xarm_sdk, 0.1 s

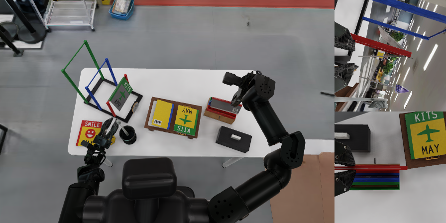R 525 -402 248, 4 12 -99, 95 -31 0, 7. L 465 243 97, 92 -39 9, -40 -86 31, 24. Camera 35 -48 1315, 37 -1 -93, 2 -100 2
right.set_servo_cartesian([525.4, -401.6, 247.6, 179.8, -7.2, 71.9])
right.set_gripper_position(65)
left.set_servo_cartesian([465.2, 243.4, 97.2, 74.0, -71.2, 82.2])
left.set_gripper_position(220)

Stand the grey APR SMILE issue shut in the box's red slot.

right.set_servo_cartesian([525.3, -400.5, 239.8, 180.1, -6.7, 71.9])
right.set_gripper_position(0)
left.set_servo_cartesian([465.2, 243.4, 97.1, 74.3, -71.2, 82.0])
left.set_gripper_position(212)
